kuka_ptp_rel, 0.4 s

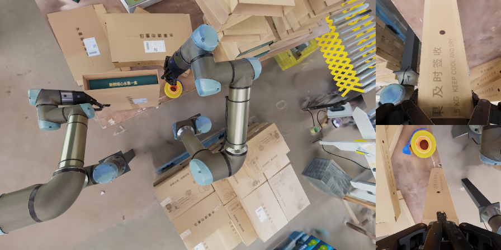R joints 78 -117 87 -62 -70 -85, 296 -163 498, 10 33 -94, -96 28 0, 0. L joints 77 -88 123 -119 -150 98, 386 138 227, -25 -83 -50, 96 -29 0, 74. Camera 73 -7 1197, -3 -22 -97, -43 -88 21

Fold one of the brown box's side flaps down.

R: PTP_REL {A1 6.41, A2 1.72, A3 0.58, A4 -4.68, A5 -0.33, A6 6.82}
R: GRIP(0.0)
L: GRIP(33.7)
